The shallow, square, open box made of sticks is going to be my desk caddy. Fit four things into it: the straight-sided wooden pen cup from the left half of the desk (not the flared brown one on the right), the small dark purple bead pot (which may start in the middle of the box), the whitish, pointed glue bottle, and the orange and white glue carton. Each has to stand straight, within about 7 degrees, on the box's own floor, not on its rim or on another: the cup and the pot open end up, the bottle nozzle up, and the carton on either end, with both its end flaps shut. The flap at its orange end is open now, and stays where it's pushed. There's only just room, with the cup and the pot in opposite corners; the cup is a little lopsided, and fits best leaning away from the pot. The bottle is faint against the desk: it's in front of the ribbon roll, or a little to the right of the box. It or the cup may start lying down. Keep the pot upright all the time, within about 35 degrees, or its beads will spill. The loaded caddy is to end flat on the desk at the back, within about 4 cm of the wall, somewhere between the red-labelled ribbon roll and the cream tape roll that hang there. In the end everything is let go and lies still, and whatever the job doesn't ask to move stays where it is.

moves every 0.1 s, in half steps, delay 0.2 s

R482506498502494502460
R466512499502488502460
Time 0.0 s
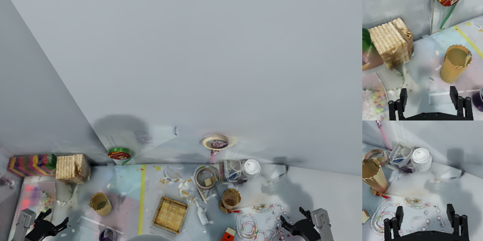C563 R595773299471557576593498537071e569746184 L386777299533559574592497461071e409748186

R426528494501476504467e514470481
R393540491501466506486e524462476
R370546484495460505495
R364542485495460503500
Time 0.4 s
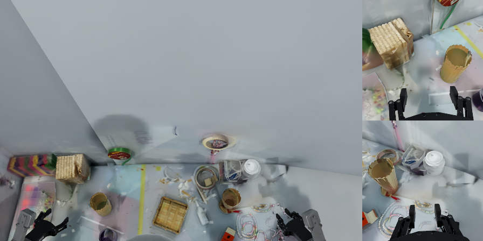C563 R584777298460555573588500548030e570744182 L386777299533559574592497461071e409748186

R360538486494462499500e535474499
R362534486493464496500e546474506
R359534481490462492500
R360530484490466490500
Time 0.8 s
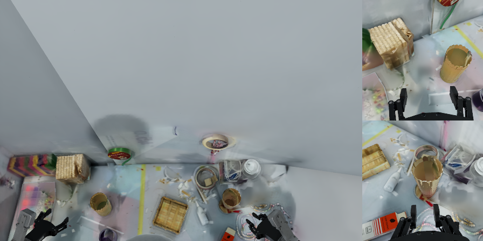C563 R557785296442557558572503569028e575740181 L386777299533559574592497461071e409748186

R359524488493468486500
R361522488493470484500
R365518489494472482500
R369516492494474480500
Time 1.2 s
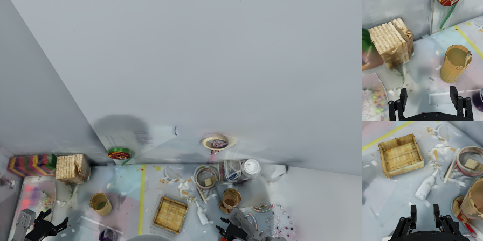C563 R530793292437567539555503583028e583741188 L386777299533559574592497461071e409748186

R372514495496476479500
R376512497496478479500
R387514502498484479500
R395516510500486482500
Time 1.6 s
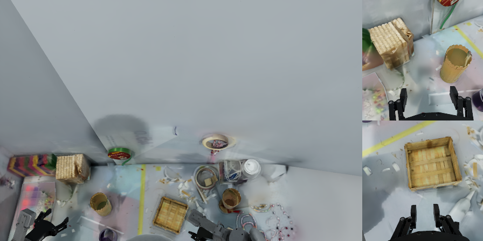C563 R505799288443579524542502591028e586751206 L386777299533559574592497461071e409748186

R426516512502492490500
R456516515503496497500
R482514506
R493504505e484508497
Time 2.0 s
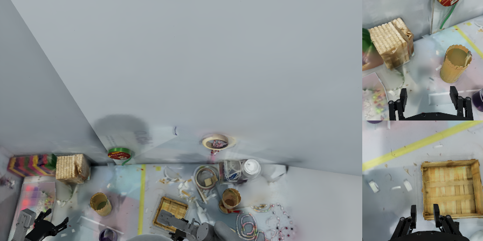C563 R488803288451585519535499594028e580761224 L386777299533559574592497461071e409748186

Re489504494
hold
hold
hold
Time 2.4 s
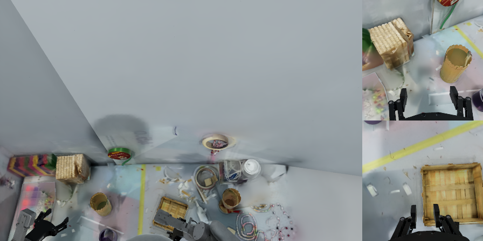C563 R486804289451585519534499594028e577763225 L386777299533559574592497461071e409748186

hold
hold
R493512503
R487524503
R478538506
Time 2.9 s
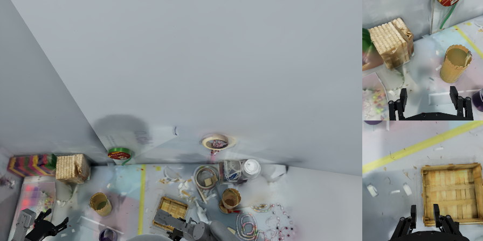C563 R486805289451585519534499594028e577763225 L386777299533559574592497461071e409748186

R474544507
R476536505
R483526502e468512487
R489514502e472508486
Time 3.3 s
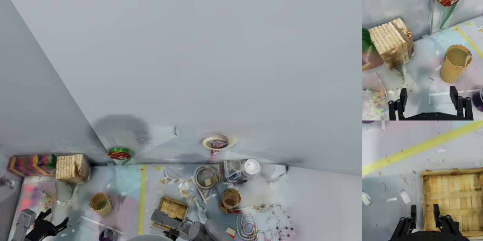C563 R482812291451585519535499594028e572765224 L386777299533559574592497461071e409748186

R492508498
R496504501500498500473
R498504502500498500473
R500500502500500500484e490502492
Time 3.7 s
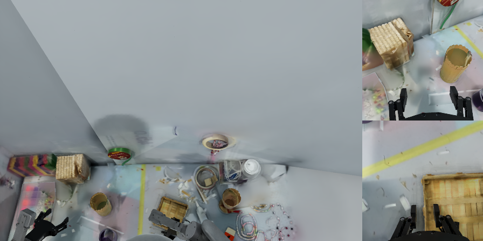C563 R480815291451585519534499594022e568766222 L386777299533559574592497461071e409748186

Re488502489
hold
hold
hold
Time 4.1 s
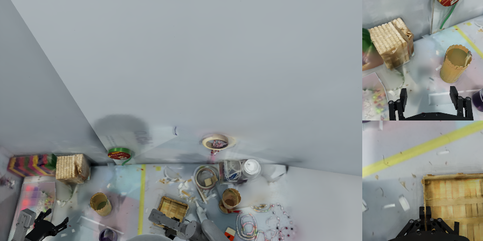C563 R480815291451585519534499594002e567766222 L386777299533559574592497461071e409748186

hold
hold
R500500510500498500499
R498500518500494500499
R495498544502488500499
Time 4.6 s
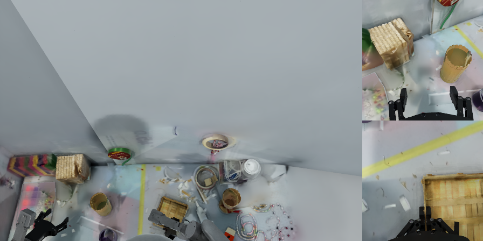C563 R480815291451585518534499594002e567766223 L386777299533559574592497461071e409748186

R494496566502484500499
R493496590502480498499
R492496603502478498499
R491496609502476498499
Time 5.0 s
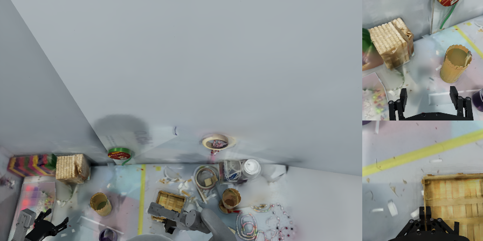C563 R479815300449585513524500597002e567767234 L386777299533559574592497461071e409748186

R491498609502476498499
R492498592502482498499
R496500577502486498499e493466587
R494500548500490500499e504468566
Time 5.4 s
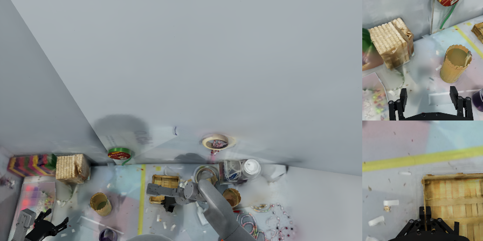C563 R477815319448585504507499600002e563764255 L386777299533559574592497461071e409748186

R506500538503494497499
R504500519
R501500506
hold
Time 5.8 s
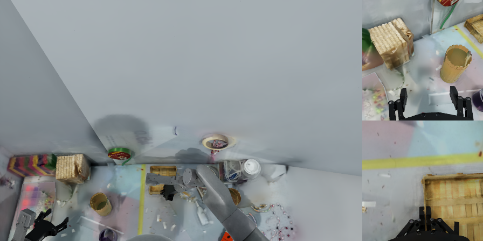C563 R476815327448585502501499600002e563760266 L386777299533559574592497461071e409748186

hold
R498500500500500500521
R498498500500500500521
R500498500500500500517
Re508492508
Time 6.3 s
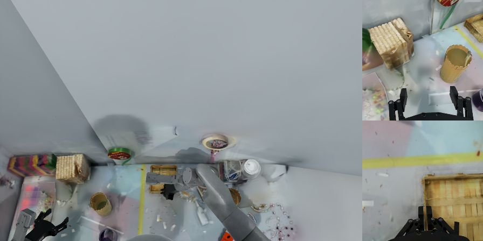C563 R476815328448585502501499600012e563760267 L386777299533559574592497461071e409748186

Re508492508
R505500503
hold
hold
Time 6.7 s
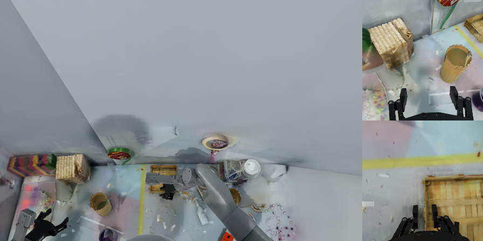C563 R476815328448585502501499600022e563759267 L386777299533559574592497461071e409748186

hold
R509486498
R518470500
R544444493500494498500
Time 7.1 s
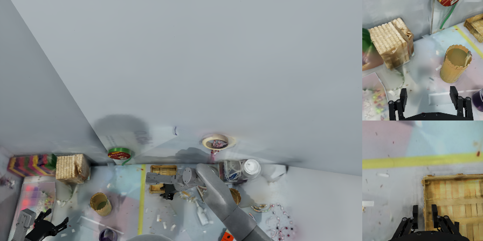C563 R476815328448585502501499600022e565758267 L386777299533559574592497461071e409748186

R564428487501488496500e577452521
R588432470504476491500e598432521
R608444454506464483500
R610458436506456483540
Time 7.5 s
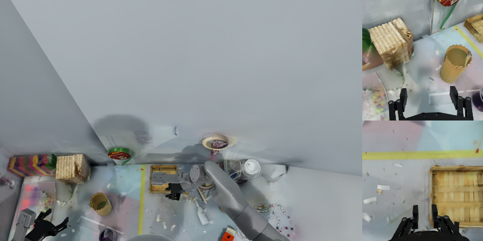C563 R485804324449586497494500600022e574753269 L386777299533559574592497461071e409748186

R607468431507454485540
R608482425507452485531
R610488426507450485512e584400479
R607498421506450489500
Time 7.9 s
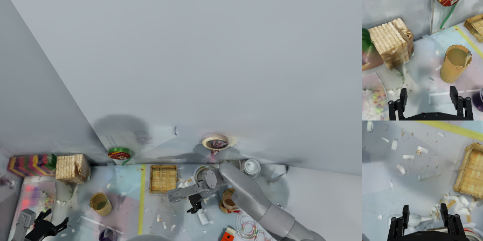C563 R505796309460591486462498593056e592739268 L386777299533559574592497461071e409748186

R605504423508452492500
R600516415504454493500
R597524413501454496500
R581536417496460499500e533452452
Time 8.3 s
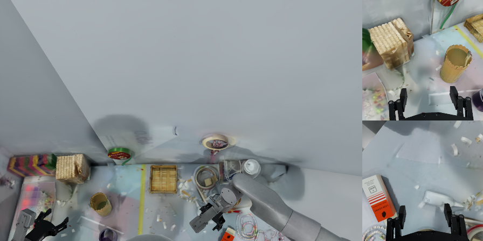C563 R525796293473594478431497573063e606723261 L386777299533559574592497461071e409748186

R568544425492468500500e522462464
R540536456494482499500
R518530475496494499500
R503518488
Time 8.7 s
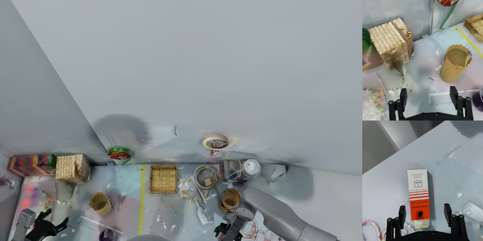C563 R540803278480593470414499552063e612716253 L386777299533559574592497461071e409748186

R499506494
hold
hold
R493514496
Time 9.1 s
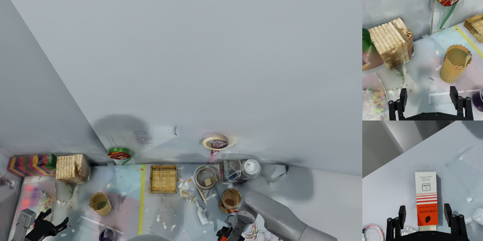C563 R541805276481593468414500551063e612716252 L386777299533559574592497461071e409748186

R488528491502500502500
R485540484
R486546481
R487540483
R491530486
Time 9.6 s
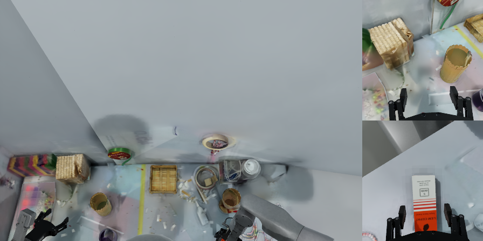C563 R539811275480593470414498550063e612718252 L386777299533559574592497461071e409748186

R495518493e497498514
R497510495e499492514
R499504504502498500460
R497504503502500500460
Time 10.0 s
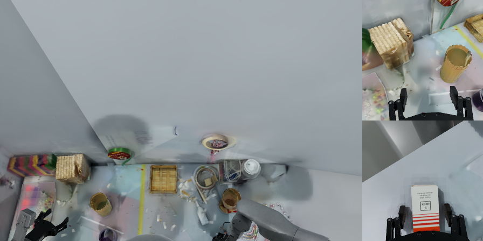C563 R538817272480593469414499550063e610720254 L386777299533559574592497461071e409748186

R500502500500500500460
R500500500500500500463
R500500500500500500463
R500502500500500500463
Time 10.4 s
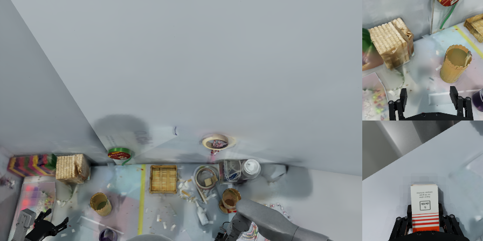C563 R538817272480593469413498550038e610719255 L386777299533559574592497461071e409748186

R500486500
R498470502
R470454514500508502490
R443448528500518502490
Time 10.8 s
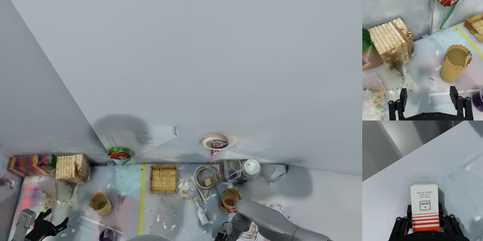C563 R538816272480593469413499550038e610719255 L386777299533559574592497461071e409748186

R405452543500526502490
R378460551500530502490
R364478552499534504490
R360492551501536504490e429542583
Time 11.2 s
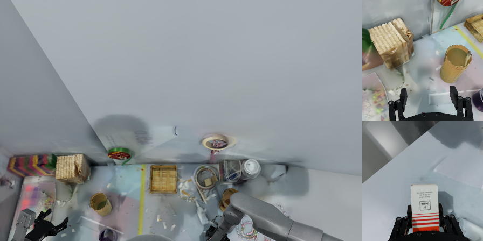C563 R525807278476593471423500563038e607722261 L386777299533559574592497461071e409748186

R365516544502534502490e420544577
R374532542502532498490
R405544524500524498490
R433546508500514500490
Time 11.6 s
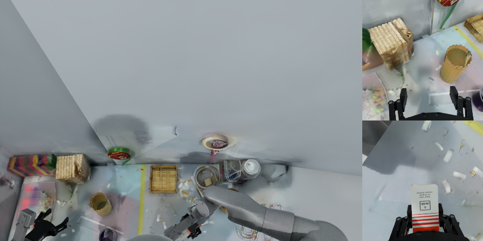C563 R499808289469593480442498582038e594731274 L386777299533559574592497461071e409748186

R469540501500506500490
R489530495
R498516498
R498506498
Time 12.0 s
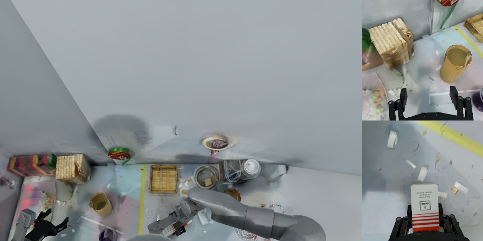C563 R488816291467593483450498587038e584738278 L386777299533559574592497461071e409748186

hold
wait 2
R498500500500500500521
R500498500500500500521
R500498500500500500518
